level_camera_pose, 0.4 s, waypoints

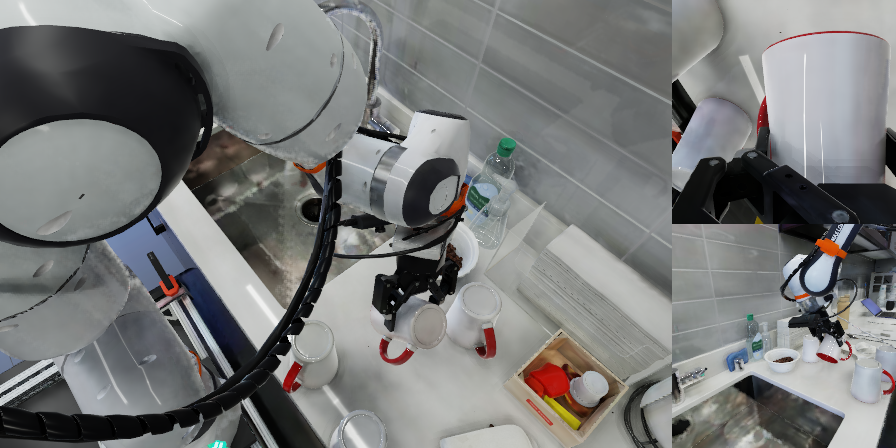R 125 689 291, -4 89 -46, 90 23 36, 79. Camera 805, 0 82 58, 100 0 0
R531672323496589454590523536079

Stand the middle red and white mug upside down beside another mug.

R523675332524558422594506534039
